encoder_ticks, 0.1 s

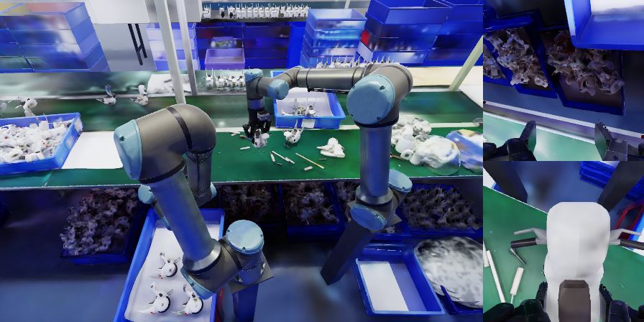R joints 112 -70 88 -98 -86 18, 468 44 172, -21 -1 -98, -6 100 1, 50. L joints 108 -65 143 -182 -137 41, 395 369 28, 38 -64 -67, 56 74 -38, 62. Camera -342 450 927, 66 -26 -71, -37 -93 0
3319,1256,3051,939,1066,2257,50,3279,1308,3678,-21,492,2518,62

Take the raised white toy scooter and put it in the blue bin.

3319,1256,3051,939,1066,2257,10,3269,1307,3678,-34,490,2523,62
